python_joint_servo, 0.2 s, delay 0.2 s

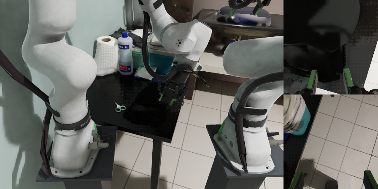R joints -4 -62 -7 -161 -3 125 -6, 345 -364 394, 45 0 -90, 0 -100 0, 91. L joints -39 10 -27 -141 13 130 -59, 173 -45 77, -6 34 -94, -27 -91 -31, 44. Camera -530 81 613, 81 -2 -58, -2 -100 0
right.servo_j([-0.073, -1.081, -0.122, -2.806, -0.047, 2.188, -0.100])
right.gripper.move(0.091)
left.servo_j([-0.673, 0.182, -0.467, -2.455, 0.223, 2.268, -1.022])
left.gripper.move(0.044)

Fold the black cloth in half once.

left.servo_j([-0.667, -0.220, -0.462, -2.633, -0.065, 2.282, -0.769])
left.gripper.move(0.055)
